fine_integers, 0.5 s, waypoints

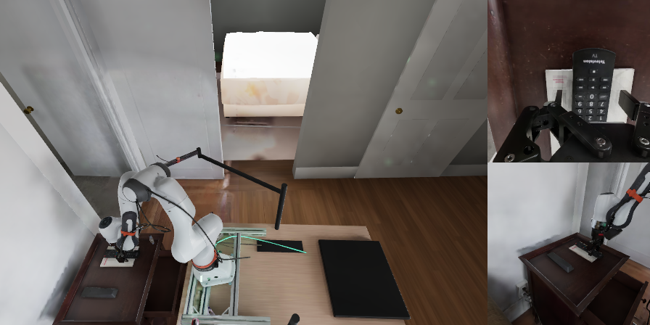R 482 -97 266, -3 1 -100, -1 100 1, 78. Camera -218 537 1647, 2 -72 -69, -100 -3 0
48183,-9671,26595,176,-31143,-148,7810

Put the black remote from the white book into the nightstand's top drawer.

48883,-9649,26309,19,-31431,-118,7185
